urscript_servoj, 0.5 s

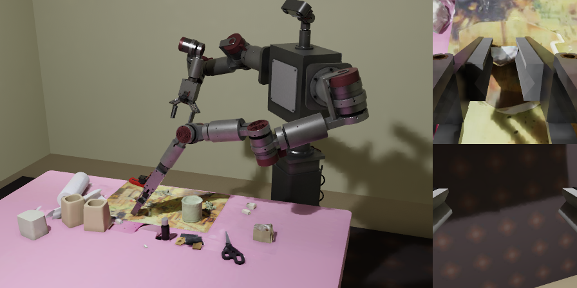R joints 135 -27 -88 -123 84 129 11, 312 -465 144, 30 1 -95, 65 -74 20, 82. L joints 17 93 -10 -28 -64 47 -21, 647 101 23, 46 -27 -85, -52 -85 -1, 19. Camera 946 1736 869, -33 -88 -34, -94 35 0
servoj([2.3595, -0.4689, -1.5380, -2.1514, 1.4710, 2.2528, 0.1937]) # right
rq_move(2) # right
servoj([0.2882, 1.6284, -0.1711, -0.4891, -1.1218, 0.8161, -0.3697]) # left
rq_move(198) # left

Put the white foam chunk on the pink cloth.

servoj([0.2492, 1.5809, -0.1831, -0.6100, -1.0923, 0.8952, -0.4418]) # left
rq_move(217) # left
